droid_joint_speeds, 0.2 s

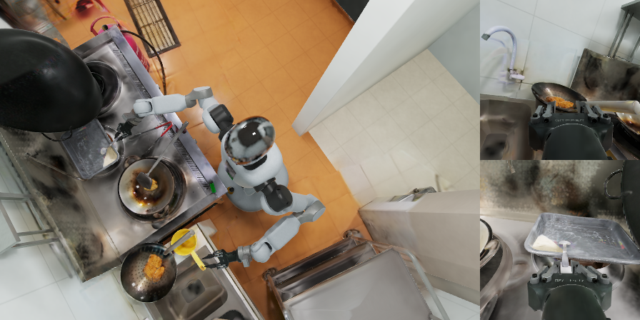R joints -75 48 54 80 20 -25 -31, 533 -609 285, 86 -2 -51, 4 -99 11, 21. L joints 103 -66 -55 -120 -45 18 24, 452 285 392, 92 -37 -14, -31 -90 30, 43. Camera 146 160 1754, -11 -16 -98, -82 57 0

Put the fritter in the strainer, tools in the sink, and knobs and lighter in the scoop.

[0.12, 0.03, -0.10, -0.10, -0.04, 0.07, 0.06, 1.00, -0.43, -0.18, 0.16, -0.01, -0.68, 0.45, -0.06, 0.61]
